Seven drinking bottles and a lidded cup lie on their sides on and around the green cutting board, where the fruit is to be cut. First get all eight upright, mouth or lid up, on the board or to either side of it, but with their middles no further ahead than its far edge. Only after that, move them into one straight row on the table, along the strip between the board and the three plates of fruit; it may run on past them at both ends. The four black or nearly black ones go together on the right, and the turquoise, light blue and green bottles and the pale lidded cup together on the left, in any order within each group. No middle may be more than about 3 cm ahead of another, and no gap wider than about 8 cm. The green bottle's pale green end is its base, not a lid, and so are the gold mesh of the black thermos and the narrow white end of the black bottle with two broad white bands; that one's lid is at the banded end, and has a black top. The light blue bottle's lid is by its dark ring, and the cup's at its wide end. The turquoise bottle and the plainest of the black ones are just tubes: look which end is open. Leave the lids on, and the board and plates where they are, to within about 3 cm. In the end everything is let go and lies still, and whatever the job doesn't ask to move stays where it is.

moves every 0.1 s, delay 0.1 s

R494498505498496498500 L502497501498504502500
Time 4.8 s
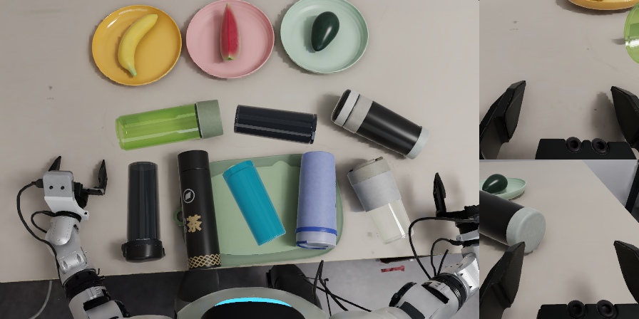C575 R613719301494505600600501506082e579698238 L425733315503530595599512493083e448707234

R488496510497492497500 L504494502497508504500
R475490520494483493500 L510488504493517509500
R467485526491477491500 L514485504490522511500
R455480533489472487500 L517481504486526515500
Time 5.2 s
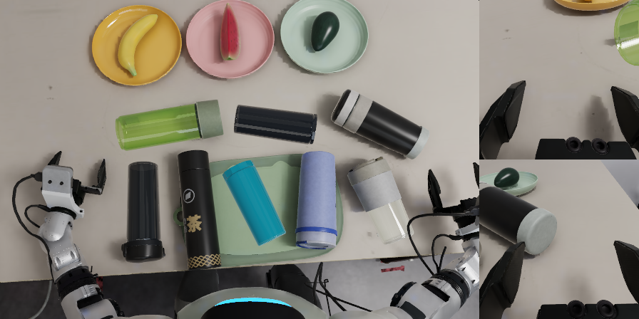C575 R608718305482511598598497518082e580697239 L427730316513535593596519480083e445704236

R448480535487470486500 L520481503484528515500
R441482535486470483500 L524479504483528517500
R439484532485471482500 L525479504482527518500
R434491526485473479500 L533482507482526520500
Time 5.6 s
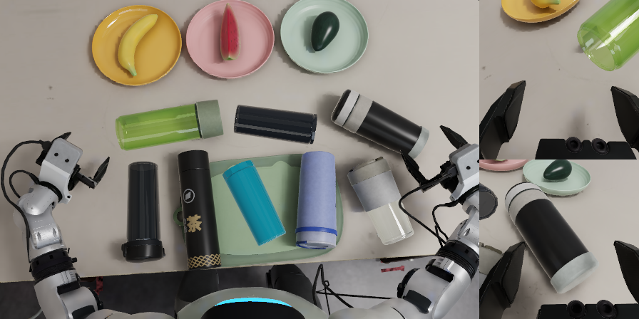C575 R590711317453530583584486552082e581692245 L434721319533554577578530445083e439695242

R432493523486474478500 L536482510483525522500
R430499518487476476500 L541491509483523524500
R429503515488477475500 L542497506484522526500
R428511508489479473492 L540503502485519525500
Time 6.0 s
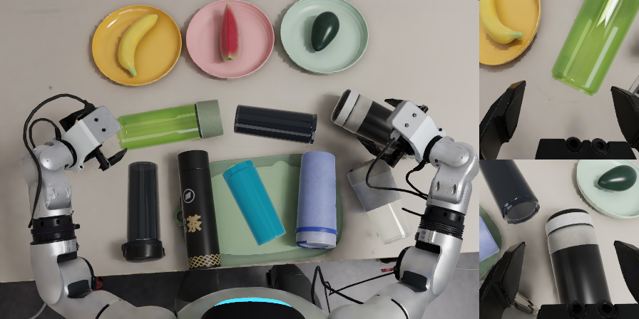C575 R563709325442560555554477581082e578687256 L451712324536578551542536417083e439685255

R429513504491480472492 L539505501486518524500
R437515499494483473500 L527505499490512518500
R444515496496485475500 L518504499492508513500
R459512496499489481500 L507502499496503507500
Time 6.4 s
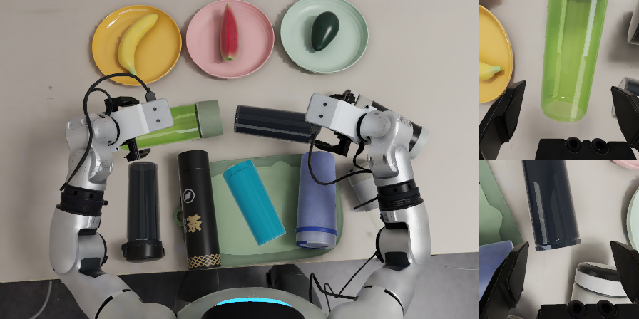C575 R540715325453581535525474593075e571686264 L462714324525591534517530406083e444681263

R472506498501493486500 L503498501499501503500e500491504
R486499501502497493500 L499497502e498492500
R492494504503499497500 L501496502
R496491505 L503497503
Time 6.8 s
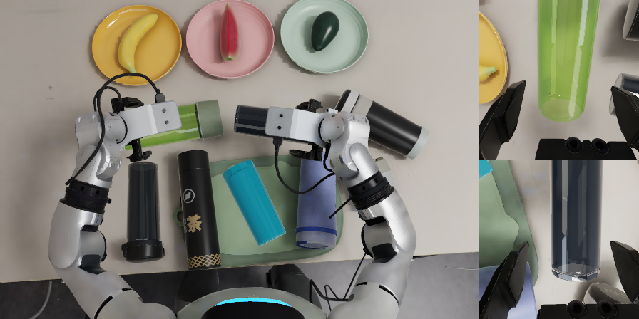C575 R534719323462587531516473595075e566686267 L463714323521592532514529405083e444680264

R496490506503500501500 L501496503
R496489506503499501500 L499495503
R496490506503500501500 L500496502
R498493504 L500498501
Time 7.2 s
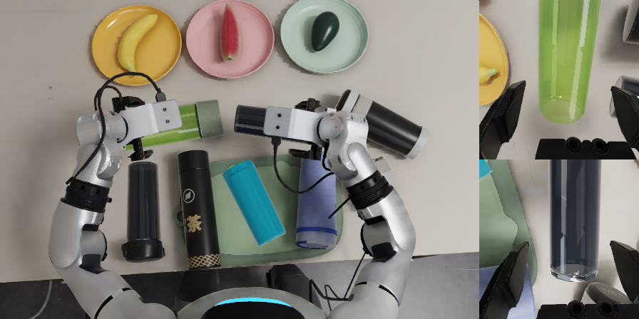C575 R533718324462587532515472595075e566686268 L463714324522592533515530406083e444680264

R499495503
R499496502
R499498501
hold
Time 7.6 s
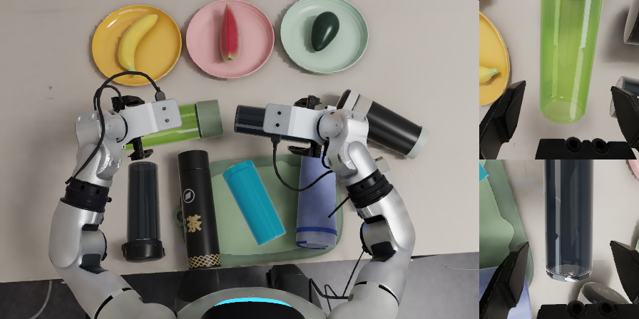C575 R533717324462586533516471594075e566685268 L463714324522592533515530406083e445680264

hold
L503510504
L505520507
L508531510
L507536510
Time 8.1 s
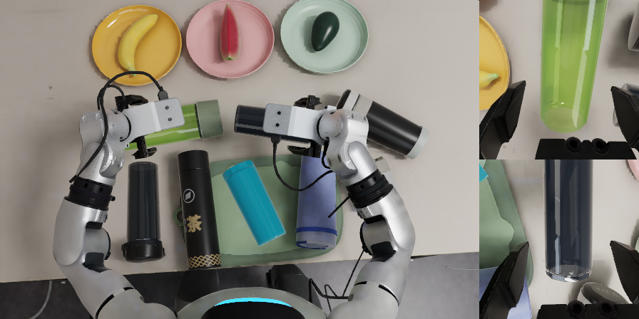C575 R533716324462586533516471594075e566685268 L465718326524591534516531406083e447681266

L504535510
L502532509
L503529507
L504525507
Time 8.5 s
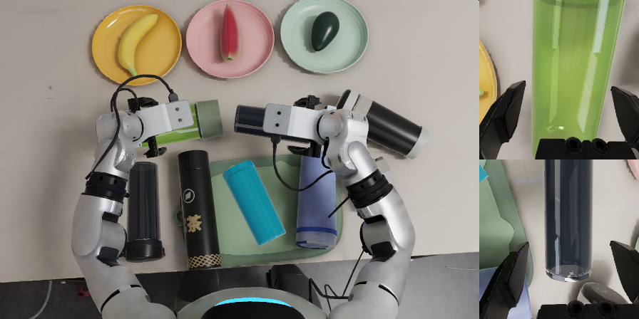C575 R533716324462586533516471594075e566685268 L468729330524591533516530406083e452685268

L502515504
L501508501
L499503499500501501460
L500502499500501501460
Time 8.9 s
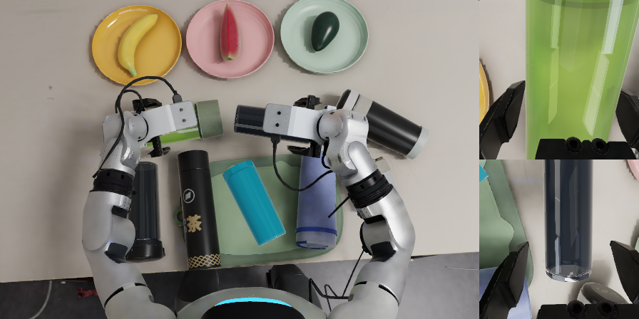C575 R533716324462586533516471594075e566685268 L468732331524591534517530406078e454685270

L501502499499501501460
L500502499499501501460
L501502499499501501460
L500490497
